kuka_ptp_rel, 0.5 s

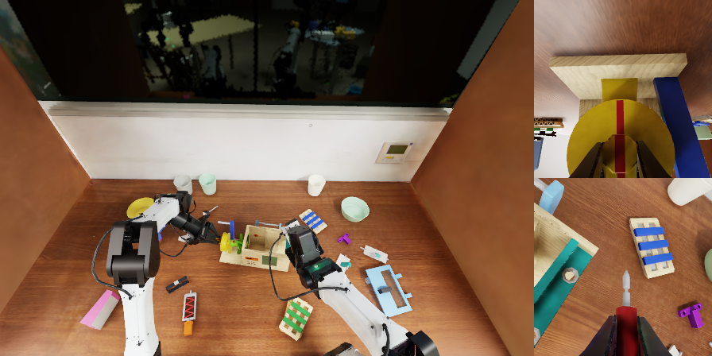R joints 23 71 42 -15 24 -17, 342 -178 160, 75 -12 -65, 28 -84 47, 11. L joints -1 127 95 -65 45 -78, 392 125 76, -10 -72 -69, 99 -15 1, 18. Camera -57 -32 886, 69 -3 -73, -1 -100 3

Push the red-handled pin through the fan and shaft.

R: PTP_REL {A1 6.59, A2 7.16, A3 10.82, A4 -9.42, A5 2.18, A6 -13.79}
R: GRIP(0.0)
L: GRIP(3.6)
